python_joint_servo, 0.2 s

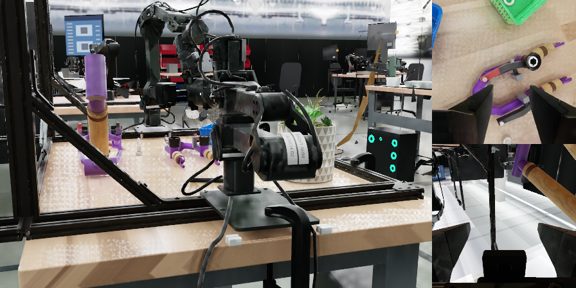R joints -5 0 3 1 -35 1, -79 -240 211, -49 87 2, -87 -49 -1, 80. L joints 13 87 70 -49 -3 -59, 77 113 167, 12 -37 -92, -33 -89 31, 31. Camera -283 -1223 269, 30 94 -17, 95 -30 0
right.servo_j([-0.083, 0.004, 0.050, 0.023, -0.606, 0.025])
right.gripper.move(0.080)
left.servo_j([0.219, 1.520, 1.217, -0.863, -0.046, -1.029])
left.gripper.move(0.031)

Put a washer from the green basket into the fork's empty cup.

left.servo_j([0.267, 1.732, 1.468, -0.979, -0.048, -0.790])
left.gripper.move(0.030)
